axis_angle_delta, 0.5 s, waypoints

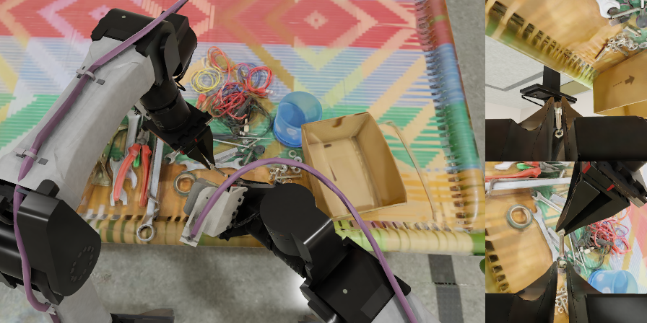R 257 18 187, 59 69 -42, 78 -35 52, 9. L 305 65 153, -21 -22 -95, 76 -65 -2, 8. Camera 107 -6 703, 34 1 -94, 3 -100 0

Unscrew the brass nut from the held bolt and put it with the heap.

right position: 2.6 -2.5 -1.4; rotation: -0.93 0.36 0.07 17.6; gripper: 0.0
left position: -0.5 4.4 0.0; rotation: 0.52 -0.29 0.80 12.7; gripper: 0.0
